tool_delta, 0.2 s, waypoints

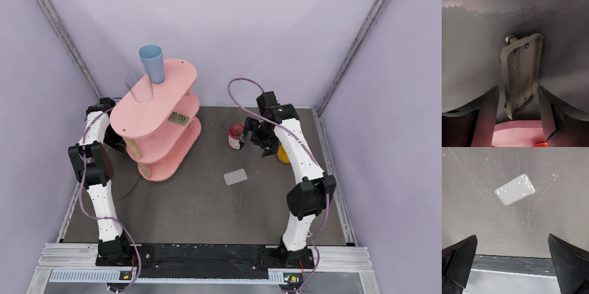R 140 766 466, -18 96 23, 95 23 -22, 88. L -441 934 578, -18 98 8, 46 1 89, 46. Camera 973, 2 85 53, 100 -2 0

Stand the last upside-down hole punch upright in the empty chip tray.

R500500500500500500499 L500500497499500500501
